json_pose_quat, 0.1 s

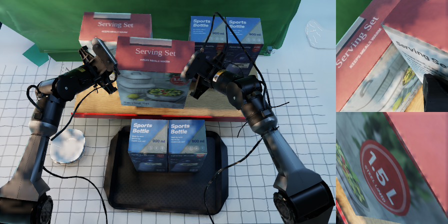R 458 -66 313, 68 43 -59, 72 -52 45, 0. L 463 174 326, 73 -39 -55, -67 -58 -47, 0. Camera -2 6 964, 44 1 -90, 1 -100 0
{"right": {"position": [0.458, -0.066, 0.313], "rotation": [0.005, 0.747, 0.488, 0.451], "gripper": 0.000}, "left": {"position": [0.463, 0.174, 0.326], "rotation": [0.026, -0.753, 0.458, -0.471], "gripper": 0.000}}

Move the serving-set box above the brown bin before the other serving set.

{"right": {"position": [0.449, 0.005, 0.347], "rotation": [-0.020, 0.718, 0.481, 0.503]}, "left": {"position": [0.449, 0.178, 0.344], "rotation": [-0.017, -0.728, 0.480, -0.490]}}
